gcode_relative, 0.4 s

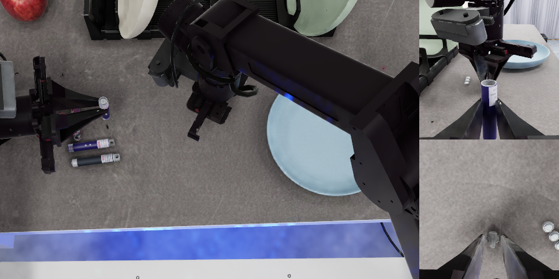R 317 -10 20, 0 0 -100, 89 -46 0, 17. L 287 160 90, 15 -98 -9, -99 -15 0, 12. Camera 2 23 845, 30 -2 -95, -1 -100 2

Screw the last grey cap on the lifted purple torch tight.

T1 G91 G1 X-0.6 Y-0.3 Z-0.6 A-0.1 B0.1 C0.1 S0.0
T2 G91 G1 X0.0 Y0.0 Z0.0 A0.0 B0.0 C0.0 S0.0
